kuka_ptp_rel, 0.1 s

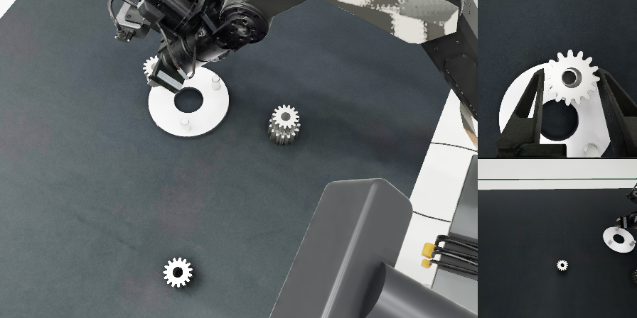R joints 10 108 -91 8 -6 -1, 535 70 59, 59 6 -81, 11 -99 1, 41. Camera 253 363 659, 15 -33 -93, -90 -43 0

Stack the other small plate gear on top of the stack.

PTP_REL {A1 -0.02, A2 -0.09, A3 0.13, A4 -0.04, A5 0.00, A6 -0.02}
GRIP(0.0)
